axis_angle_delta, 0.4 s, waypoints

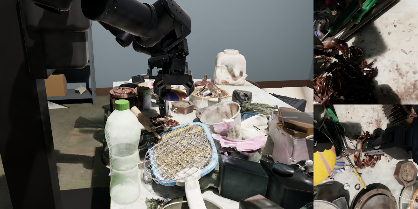R 334 -281 202, 9 50 -86, 98 -17 0, 87. L 338 -124 76, 1 -40 -91, 47 81 -35, 14. Camera 133 -1102 476, 16 92 -34, 99 -17 1

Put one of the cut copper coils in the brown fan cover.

right position: 0.0 0.0 0.0; rotation: -0.28 0.63 -0.73 0.1; gripper: 4.6
left position: 0.3 0.7 5.3; rotation: -0.49 -0.29 0.83 0.6; gripper: 0.7
